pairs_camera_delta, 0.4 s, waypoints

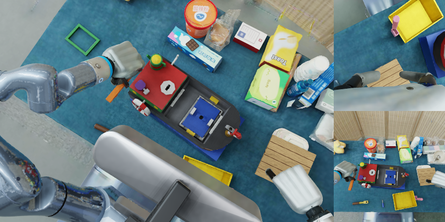R 310 207 820, -15 26 95, -56 -82 14, 35, tips -15 100 119, -28 131 136, -31 81 85, -49 78 81, -63 79 64. L -122 -88 827, -8 55 83, 75 -51 42, 10, tips 14 102 111, 35 116 132, 29 80 71, 47 78 67, 63 84 55. Camera 1083, 0 -17 -99

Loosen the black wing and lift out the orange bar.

R: position x=+0 y=+0 z=+0 grip=+6 thumb thumb_x=+0 thumb_y=+0 thumb_z=-1 index index_x=+0 index_y=-1 index_z=+0 ring ring_x=+0 ring_y=+0 ring_z=+0 | L: position x=-36 y=-1 z=+52 rotation rx=-0.4 ry=+5.5 rz=+6.1 grip=-10 thumb thumb_x=+0 thumb_y=+0 thumb_z=+1
